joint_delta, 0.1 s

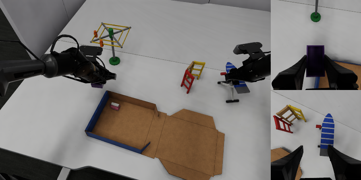R joints -5 125 -109 13 58 -34, 530 -306 152, 39 18 -90, 44 -90 0, 64. L joints -19 107 -69 21 31 -44, 431 197 115, 48 3 -88, 11 -99 2, 43. Camera 5 -61 689, 57 15 -81, 25 -97 0

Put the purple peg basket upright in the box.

R466538422487539530501 L436497508534521441489
